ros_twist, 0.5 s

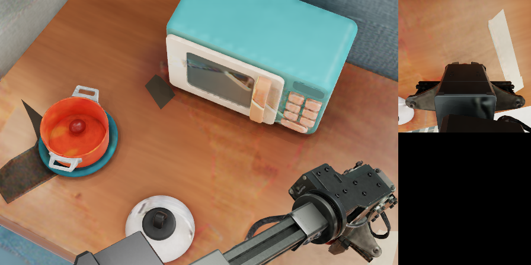R 322 -145 55, -1 1 -100, -25 -97 -1, 15. Camera 82 -108 768, 36 20 -91, 49 -87 0

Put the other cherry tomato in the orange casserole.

twist: {linear: {x: -0.003, y: 0.035, z: 0.027}, angular: {x: 0.01, y: 0.00, z: 0.17}}
gripper: {position: 0.015}
